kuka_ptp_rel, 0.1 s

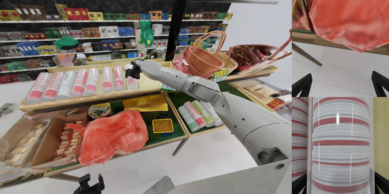R joints -71 -36 65 71 -123 -31 -51, 860 -183 458, 66 14 -73, -18 -92 -34, 77. L joints -37 9 5 -121 3 33 0, 376 294 130, 78 6 -62, -2 -99 -12, 89. Torso joints -275. Base. Head -28 42. Camera 177 27 858, 65 -35 -67, -47 -88 0

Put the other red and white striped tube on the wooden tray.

R: PTP_REL {A1 0.02, A2 0.12, A3 0.01, A4 0.00, A5 0.13, A6 -0.02, A7 -0.02}
R: GRIP(67.1)
